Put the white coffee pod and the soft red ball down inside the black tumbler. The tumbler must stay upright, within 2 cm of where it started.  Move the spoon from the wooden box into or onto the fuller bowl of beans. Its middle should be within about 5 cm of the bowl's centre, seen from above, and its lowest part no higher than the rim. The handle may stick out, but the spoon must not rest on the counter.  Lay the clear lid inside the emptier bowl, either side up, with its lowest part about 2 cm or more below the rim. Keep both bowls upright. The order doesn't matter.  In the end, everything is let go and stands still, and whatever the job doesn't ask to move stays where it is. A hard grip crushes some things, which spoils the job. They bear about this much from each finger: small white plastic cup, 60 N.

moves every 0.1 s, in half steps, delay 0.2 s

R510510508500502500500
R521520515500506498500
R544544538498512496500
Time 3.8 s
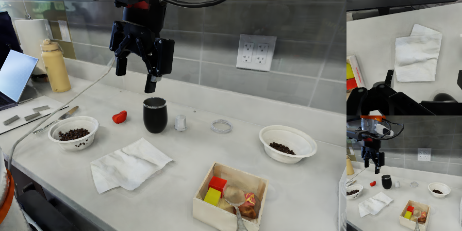C529 R480542351478598497426486566089e426448259

R566564555498518496500
R586588580494524494494
R600602598492528494494
R601608618492530494492
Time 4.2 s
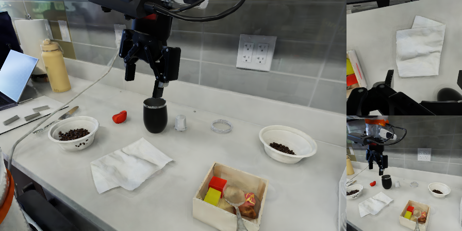C529 R486549357481598499430487570088e431446267

R600610632490532494500
R589610646490532494494
R579606655492532496500
R563602665492532494494
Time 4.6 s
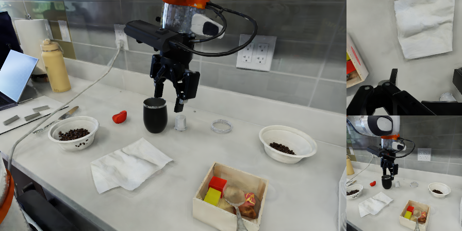C529 R499564372485599499440492580079e445443288

R552596672494532494500
R536586675494532494494
R526578673494530492500
R517562651494526492500
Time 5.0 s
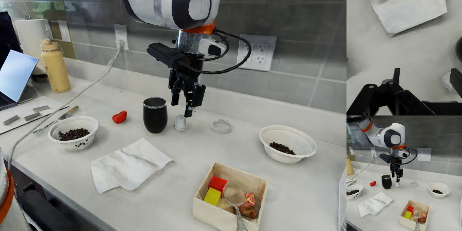C529 R506578394486599498453495588073e459449311

R512548632496522492500
R510532600496516494500
R509520576498512494500
R510510546498508496500
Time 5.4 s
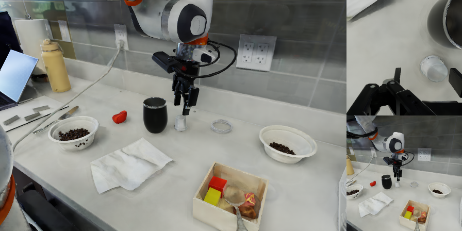C529 R506587414488599497463498593070e465457325

R509502526498506496500
R509498512496504498500
R508496506
R506494504
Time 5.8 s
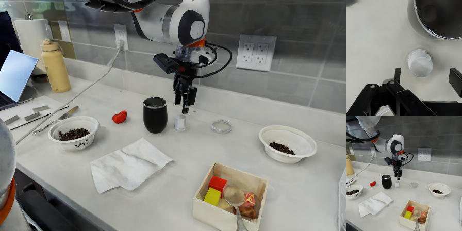C529 R506589419489599498466498594070e467461330

R504494500
R504496500
hold
hold
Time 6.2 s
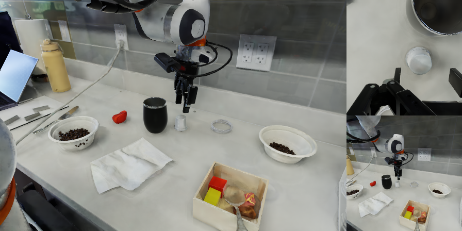C529 R507588419490599497466500594071e467461331

hold
hold
hold
hold
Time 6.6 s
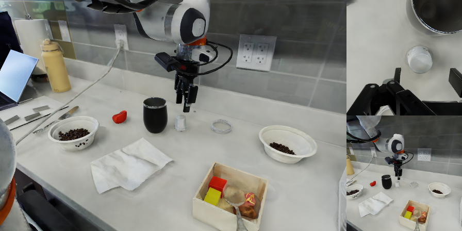C529 R507589419490599496467501594071e467462331

hold
R498514500
R496530500
R494552498
R492572500
R494566504
R496556506506500498500
R498534506506500496500
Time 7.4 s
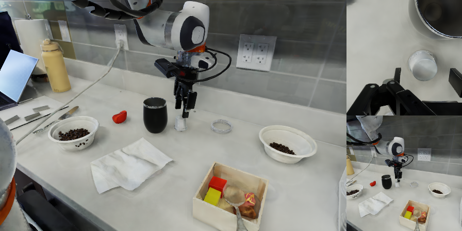C529 R506596418489599494466502594071e468464333

R500514506506500496500
R500504506506500498500
R500500504506500498500
R502500504506500498460
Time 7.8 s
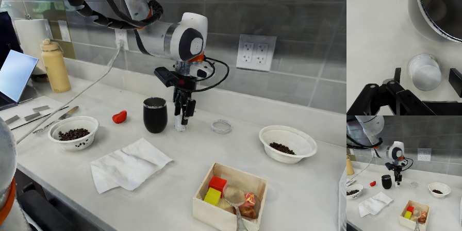C529 R506600419489599494466502594071e469466336

R502500504506500498460
R500500502504500498460
R498500498504500498460
R496500494502500500460
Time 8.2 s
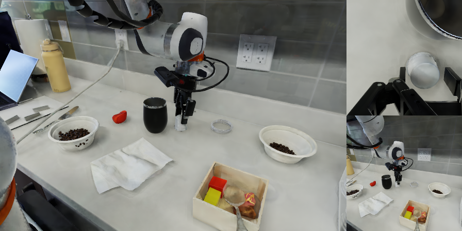C529 R506600420490599495466501594049e469466336

R496500494500500500460
R494498494500500500465
R496498494500500500465
R496498494500500500465
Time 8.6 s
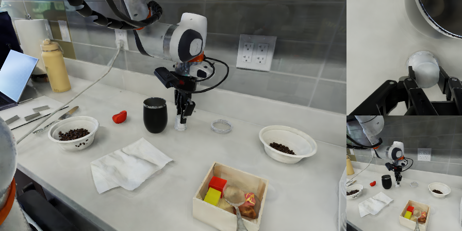C529 R506600420490599496466500594035e469466335

R496498496
hold
hold
hold
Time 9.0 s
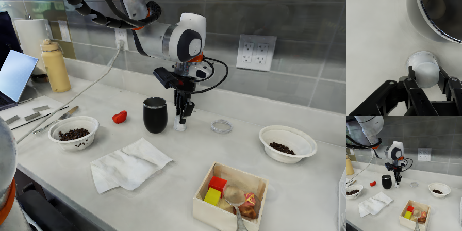C529 R506600419490599496466500594035e469465335

R502484502
R502472502
R500432502502488500490
R498398498502476498490
R492358492502460498490
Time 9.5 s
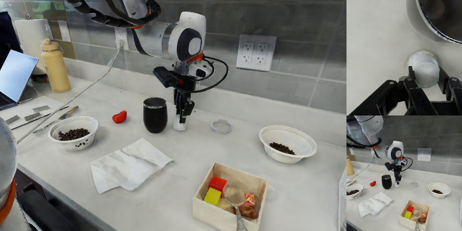C529 R506598420491600497466499594035e468463333

R487332487500448496490
R475320481500442494490
R467320477500438494490
R443352472500442494490
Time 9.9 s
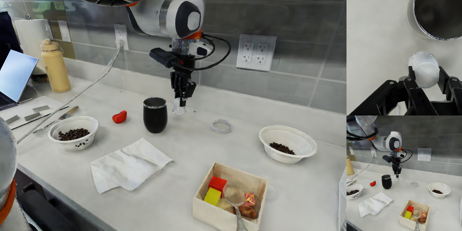C529 R504577421494600499448498585035e463457326

R424384467500446494490
R408446462500448494490
R398492460500450494490
R422538463498454494490
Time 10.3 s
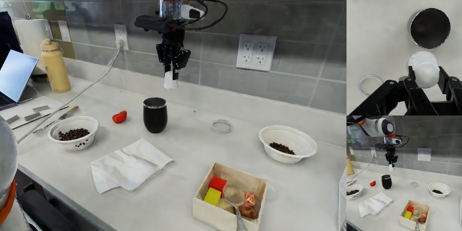C529 R494557420497600500428498569035e456449315

R451566474502460494490
R483564487502468496490
R504552494502476496490
R512528503502484498490
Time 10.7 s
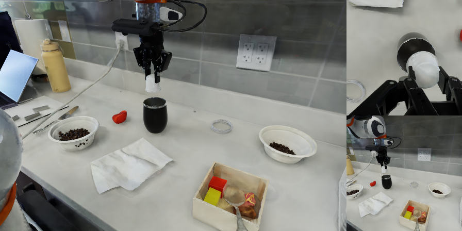C529 R481564415499600499416499554035e452447311

R514512509502488498490
R515504513502492498490
R515502513502492498490
R515502513502494498490
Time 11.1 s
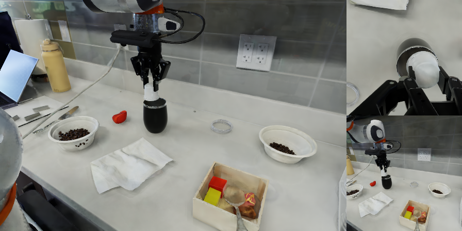C529 R481567413499600499414500550035e452447311

R515502511500494498490
R513502511
R510502510
R509500512
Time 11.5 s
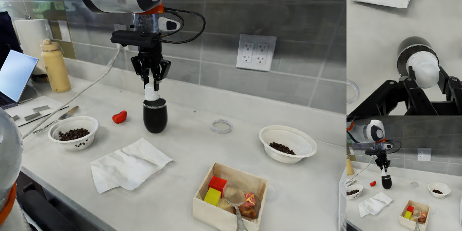C529 R482567414500600500412500548035e452447312

R506498510
R502498508
R500498504
hold
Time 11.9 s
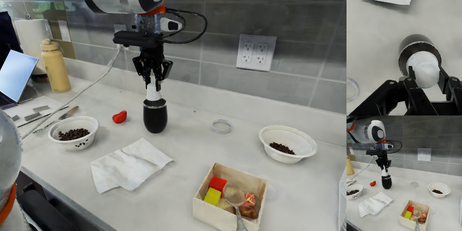C529 R483567415500600500412500548035e452448312

R498498496
R498498496
R498498494
R498498494
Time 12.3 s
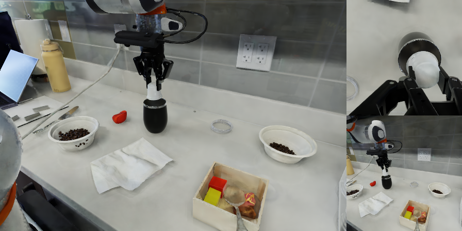C529 R483567415500600500412500548035e453448313

R498498494
R498498494
R498498496
R498498498
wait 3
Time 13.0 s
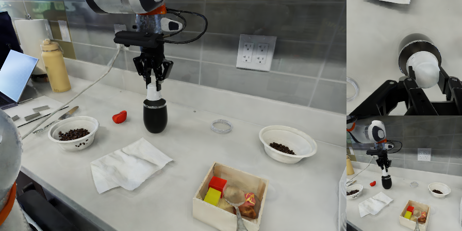C529 R483568415500600499412500548035e453448314

R500510500
R500524502
R502552502
R502578504
R502590506
R502594508
R502584506
R502574506506502498490
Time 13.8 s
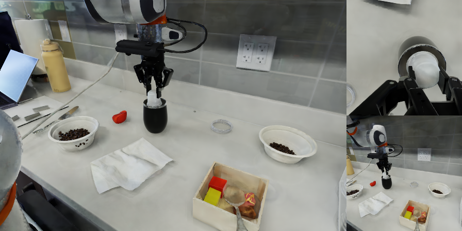C529 R483577415499600497412501547035e455450318

R504556506506504498490
R504544504506504498490
R504528502506504498490
R506520502506504498490
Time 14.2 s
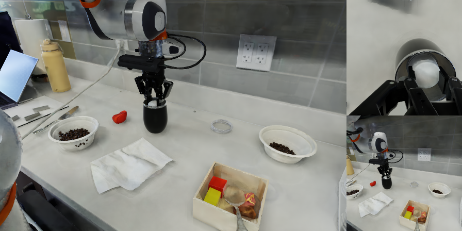C529 R483585415499600498411500546035e457453322

R506514502506504498514
R506512500504504498505
R506512500504504498505
R506512500504504498500
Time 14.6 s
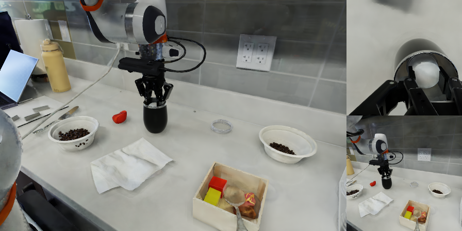C529 R483586416499600498411500546041e457453323

R504512500504504498500
R502510498
R498504498
R498500500
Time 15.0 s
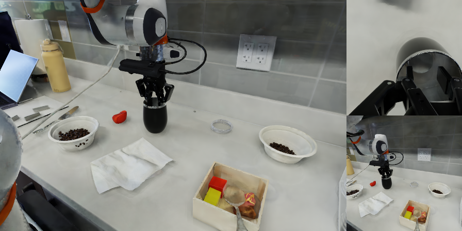C529 R484588416500600500412500547040e457453323

hold
hold
hold
hold
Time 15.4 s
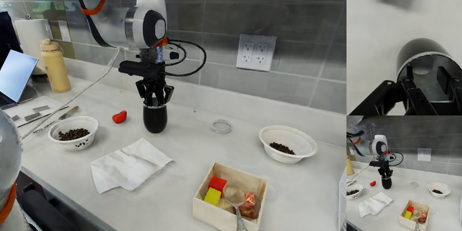C529 R483588415500600500412500548040e457453323

hold
R500482500
R500466500
R500432500500496500500
R500404498498490500500
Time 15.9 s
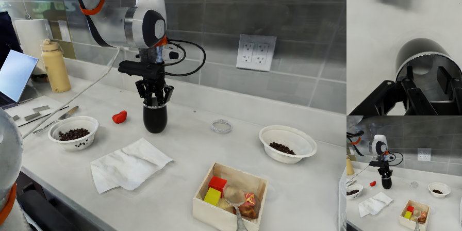C529 R483587416500600500412500548040e457453322

R480398501496462502508
R458404508496432502509
R431440517496410502514
R413472524496400504508
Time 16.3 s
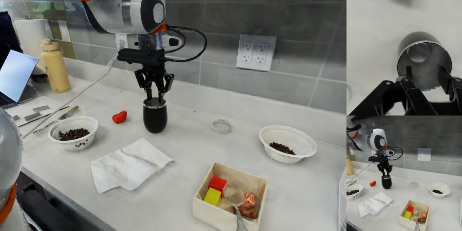C529 R483575417502600501407501536049e454450318

R405502526494396504513
R407518530494394502508
R413528532494394502513
R416534538494394502508
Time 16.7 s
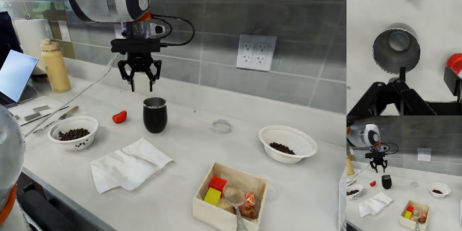C529 R469572421502600502401502488064e451449317

R418540544494394502513
R420546548496394502508
R426554547498396504513
R430560547498398504507
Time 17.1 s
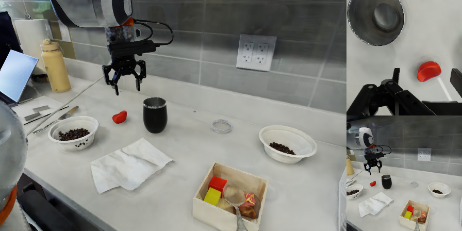C529 R456577424502600500420502440079e451452321

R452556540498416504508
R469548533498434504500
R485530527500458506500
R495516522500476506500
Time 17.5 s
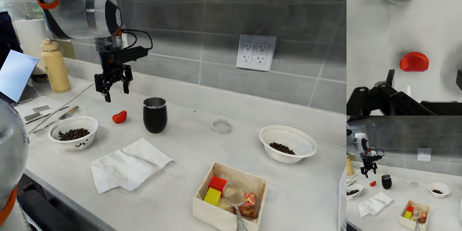C529 R447585428502600500452501412089e452455327

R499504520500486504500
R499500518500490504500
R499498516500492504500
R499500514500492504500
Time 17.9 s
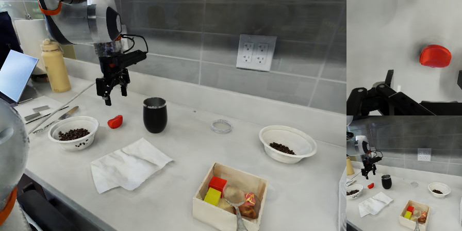C529 R447587429502600500459501409089e453457330

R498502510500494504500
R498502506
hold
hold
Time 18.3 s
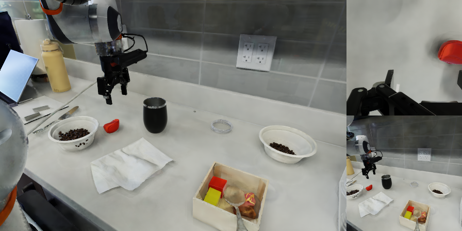C529 R447587430501600500462501408089e453457330

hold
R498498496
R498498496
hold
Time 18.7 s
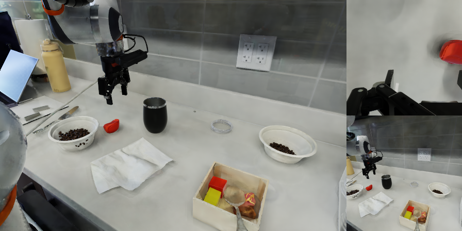C529 R447587431500600500462500407089e454458331

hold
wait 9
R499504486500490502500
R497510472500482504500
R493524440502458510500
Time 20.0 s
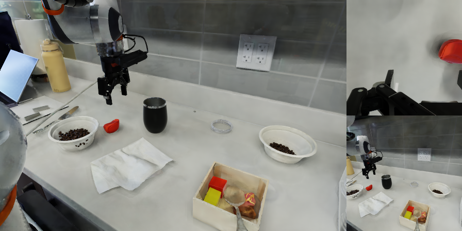C529 R447587431500600500463500407089e454457331

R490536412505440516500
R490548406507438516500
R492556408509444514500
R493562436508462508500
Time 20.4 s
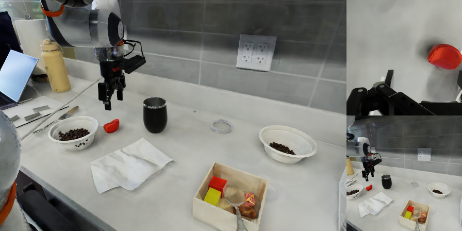C529 R445592422493600497486496401089e455457329

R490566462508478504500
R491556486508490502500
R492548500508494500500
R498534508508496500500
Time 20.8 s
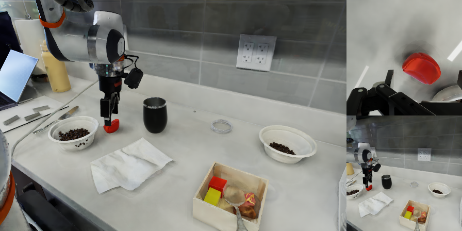C529 R443600413489599497500497400089e457456328

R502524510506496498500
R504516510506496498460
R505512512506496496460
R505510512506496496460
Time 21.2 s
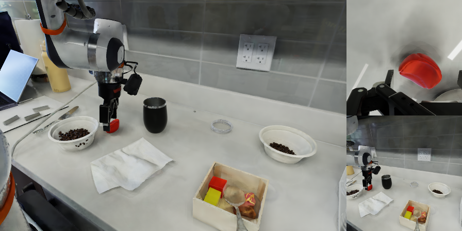C529 R442603412488599497501497400087e458458330

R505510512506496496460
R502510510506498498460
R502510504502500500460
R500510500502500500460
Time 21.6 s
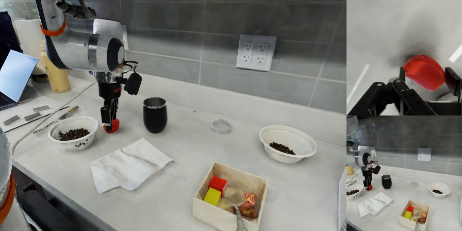C529 R443603414489599499503499400050e458458330

R500510500502502500460
R500508500502502500460
R500508500500502500460
R500508500
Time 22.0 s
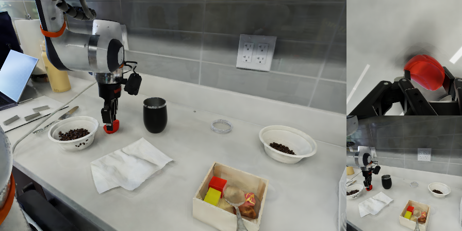C529 R443604413490599499503500400046e458458330

R500508500
R500508500
R500506500
R500506500
R500506500
R500492500
R500476500
R504432500500526500490
R508388502500550500490
R526340499500576500490
R544308492498590500490
R579314484498596500490
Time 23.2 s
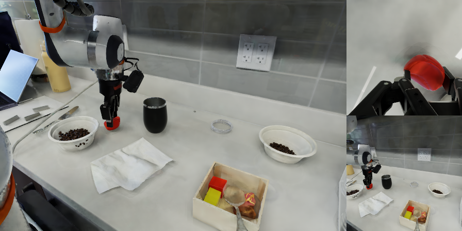C529 R445596416489599503485501401046e456455325

R609334481496600500490
R635386480496598500490
R649430483496598504490
R632468488496586506490
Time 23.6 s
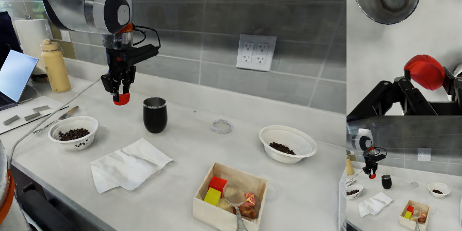C529 R460573417494599508441503419046e451448313

R610490493496574508490
R570498501496554506490
R542498508496538506490
R517494511498522504490
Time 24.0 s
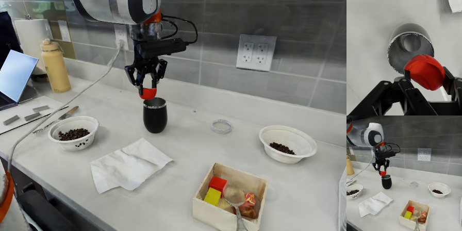C529 R481571414496599510414502449046e452447310

R504490510498512502490
R500486508498506502490
R500486506
R498484506
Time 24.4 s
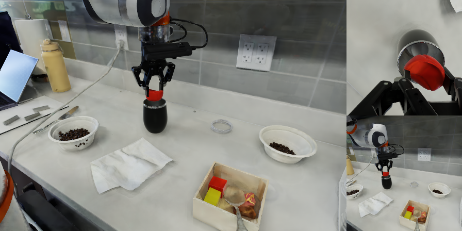C529 R483572415496599510410501456046e454448311

R498486506
R498488502
R496490500
R496494498
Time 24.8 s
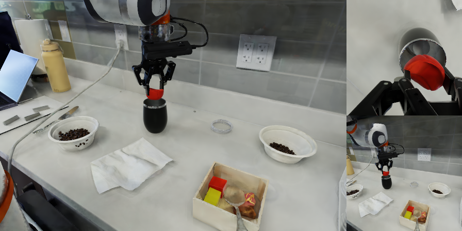C529 R484571416496599510410501457046e454448311

R496498498
R498500496
hold
hold
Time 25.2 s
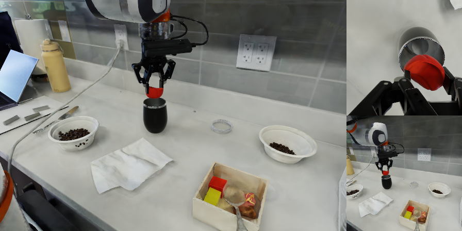C529 R483570416495599509410500457046e454448311

hold
R498512500
R498524500
R498538502
R498550504
R498548508
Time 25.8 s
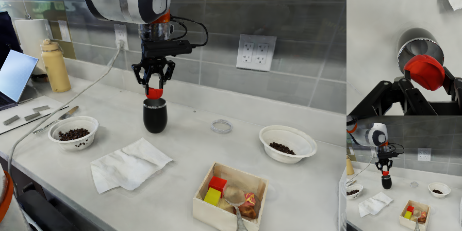C529 R483572415495600508410499457046e455448312

R498540510
R498526510506500498490
R498514508506500498490
R500506508506500496530
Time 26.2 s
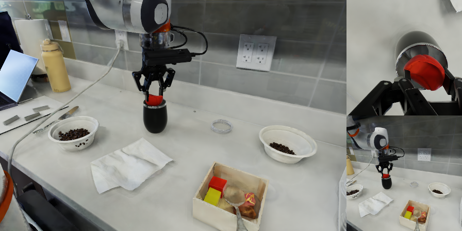C529 R483578415494600507410497457046e457449315

R500504506506500496530
R500504506506500496530
R498504506506500498522
R496504502504500498514
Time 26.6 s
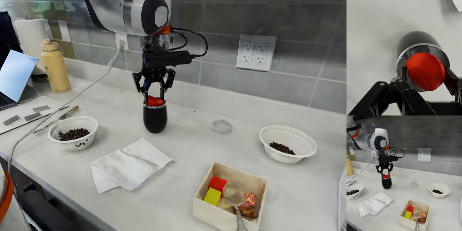C529 R483578416495600508410498457062e458450315

R496506498502500498506
R498504496
R502502496
R504500496
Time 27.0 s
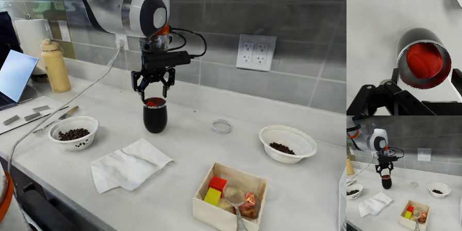C529 R482579417495599509410500457076e458450315

R506498498
R504496498
hold
hold
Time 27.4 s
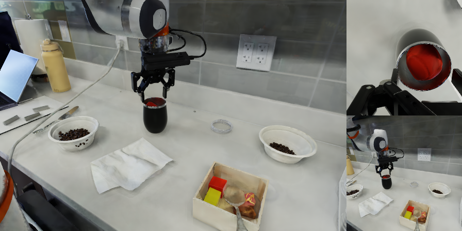C529 R483579416496599509410500457077e457450315

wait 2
R500482500
R500470500
R524460499498492500500
R546454498496486500500
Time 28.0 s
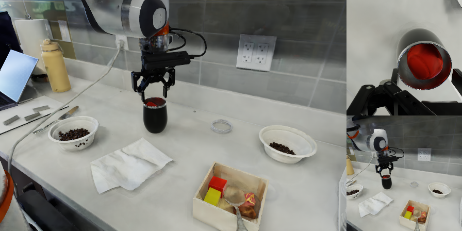C529 R483578417496599510410501457077e457449315

R592472498492474500500
R632492500492466500500
R660520503490460500506
R671546510490458500506
